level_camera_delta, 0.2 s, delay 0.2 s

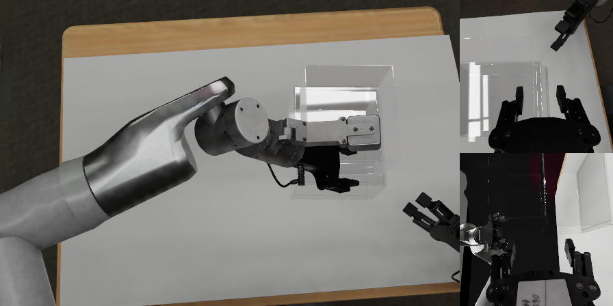R 316 935 201, -76 0 65, 0 100 0, 65. L 184 857 249, 73 69 0, 0 1 -100, 44. Camera 1059, 0 95 30, 100 0 0

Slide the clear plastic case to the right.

R500500500500500500501 L497496499499500500502
